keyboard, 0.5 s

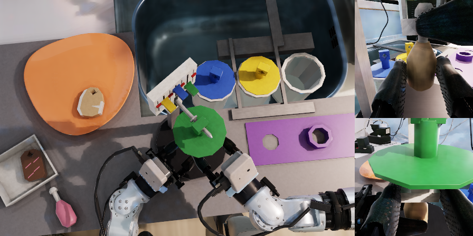R 43 670 137, -66 5 75, 75 -1 67, 38. L 30 711 141, 74 -15 65, 66 2 -75, 30. Camera 803, 0 97 26, 100 0 0

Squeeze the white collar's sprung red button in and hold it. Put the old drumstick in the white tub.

R> f7 s1 x18 L> d1 r9 x11
